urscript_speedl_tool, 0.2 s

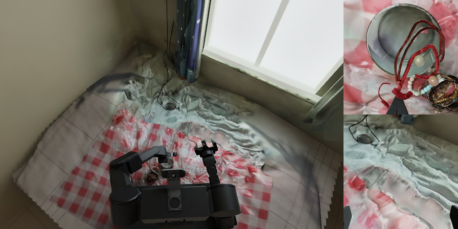R 214 1268 616, -6 37 93, 95 -27 17, 99. L -75 1445 570, -2 100 10, 11 10 -99, 0. Camera 1569, 0 83 56, 100 1 0

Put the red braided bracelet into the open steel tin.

speedl(in_tool([0.000, 0.000, 0.000, 0.00, 0.00, 0.00]), a=5) # right
rq_move(2) # right
speedl(in_tool([0.020, -0.014, 0.005, 0.01, -0.12, -0.02]), a=5) # left
rq_move(255) # left
